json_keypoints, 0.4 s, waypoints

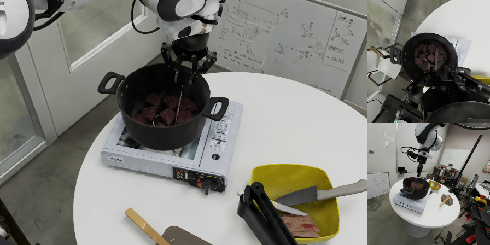R 708 112 236, -8 13 -99, 52 -84 -15, 31. Camera 87 -369 941, 53 41 -74, 61 -79 0
{"arm": {"points": [717.7, 97.2, 354.6, 694.8, 133.6, 239.7, 721.3, 91.0, 232.1]}}

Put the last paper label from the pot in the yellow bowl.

{"arm": {"points": [708.7, 112.6, 278.7, 689.6, 142.4, 161.3, 716.1, 100.0, 156.9]}}
